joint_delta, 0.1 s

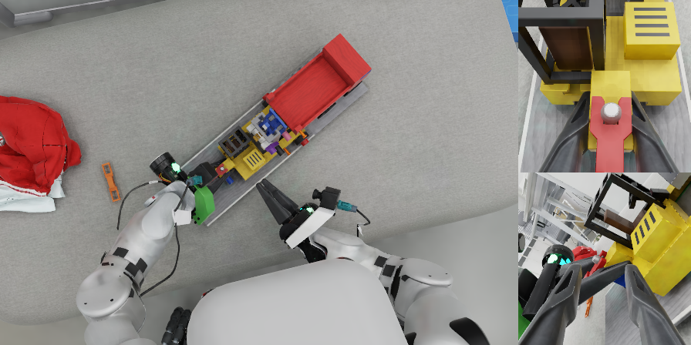R joints -20 -20 64 17 84 14 -40, 260 -26 75, 89 46 1, 24 -43 -87, 26. L joints -53 27 -83 34 -47 -18 -8, 310 38 50, 40 -77 -50, -89 -46 0, 18. Camera 204 9 1023, 9 -3 -100, -22 -97 1

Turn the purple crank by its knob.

R500500500500500500500501 L499494501505499502503482
